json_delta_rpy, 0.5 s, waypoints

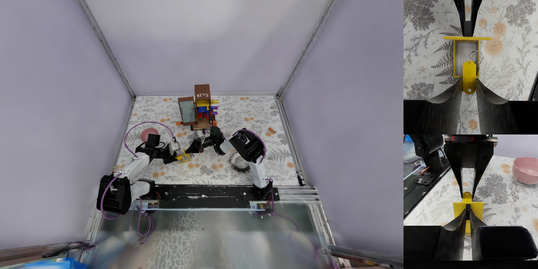R 227 104 89, -33 94 -1, 94 33 -1, 8. L 197 175 55, 22 -73 -64, -94 -33 6, 22. Camera -173 -1 957, 51 2 -86, 1 -100 -2

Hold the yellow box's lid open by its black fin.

{"right": {"position": {"x": 2.7, "y": -5.0, "z": 1.7}, "rotation": {"roll": 0.7, "pitch": 0.0, "yaw": -1.8}, "grip": 0.00}, "left": {"position": {"x": 4.1, "y": 6.4, "z": -7.8}, "rotation": {"roll": 1.8, "pitch": -1.1, "yaw": 1.2}, "grip": 0.00}}
